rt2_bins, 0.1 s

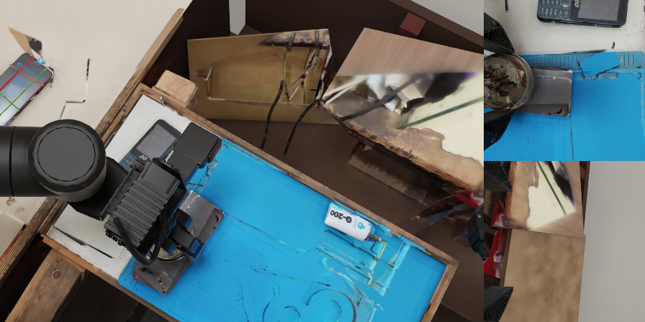R 472 -219 107, 80 13 -59, 16 -99 0, 108. L 192 212 44, 0 0 -100, 0 -100 0, 73. Camera 141 54 878, 24 14 -96, 51 -86 0

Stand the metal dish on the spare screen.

0 128 128 128 128 128 128 0 128 130 125 129 128 128 178
